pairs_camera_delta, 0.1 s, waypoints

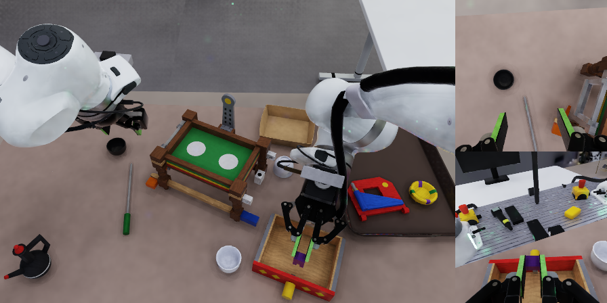R 146 201 688, -35 90 -26, -92 -28 28, 22. L -237 -49 792, 2 28 96, 100 3 -3, 70. Camera 743, 0 -63 -78

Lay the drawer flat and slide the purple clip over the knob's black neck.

R: position x=-5 y=+22 z=+9 rotation rx=+0.7 ry=-2.9 rz=+1.3 grip=-22 | L: position x=-34 y=+7 z=+51 rotation rx=+0.9 ry=+1.2 rz=+1.0 grip=-1
